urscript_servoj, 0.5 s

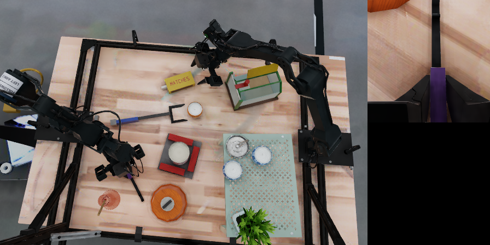R joints -38 134 100 -33 -33 -55, 249 7 49, -23 58 -78, -92 -40 -2, 76. L joints -24 83 18 10 18 26, -162 228 15, -50 -35 -79, -57 82 0, 13. Camera -200 25 1005, 25 2 -97, 9 -100 1
servoj([-0.6712, 2.3450, 1.7446, -0.5807, -0.5754, -0.9651]) # right
rq_move(13) # right
servoj([-0.4218, 1.4540, 0.3195, 0.1727, 0.3142, 0.4616]) # left
rq_move(214) # left

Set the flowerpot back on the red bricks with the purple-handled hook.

servoj([-0.3952, 1.2158, 0.4267, -0.1759, 0.3229, 0.4730]) # left
rq_move(255) # left
